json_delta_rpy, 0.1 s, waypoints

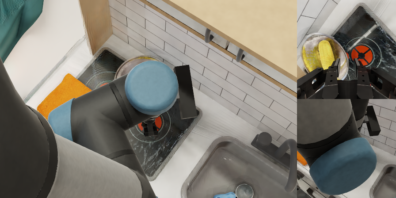R 377 34 107, 22 22 -95, -67 -68 -31, 28. Camera 92 -187 957, 32 24 -92, 59 -80 0

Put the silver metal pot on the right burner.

{"arm": {"position": {"x": 2.0, "y": -0.4, "z": -3.8}, "rotation": {"roll": -0.3, "pitch": 0.0, "yaw": -0.5}}}
